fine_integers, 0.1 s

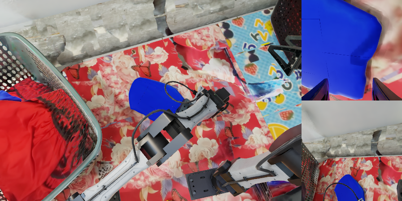R 299 -388 489, 79 52 -32, 38 -83 -42, 98. L 273 -178 60, 24 28 -93, -60 -71 -37, 48. Camera 58 1 1009, 30 -6 -95, -20 -98 0
29874,-38801,48880,-21613,-1359,-13471,9820,27334,-17803,5970,-26098,9626,-1852,4778

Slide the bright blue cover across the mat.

29871,-38796,48869,-21612,-1355,-13467,9820,27158,-17461,5918,-25928,9582,-1679,4770
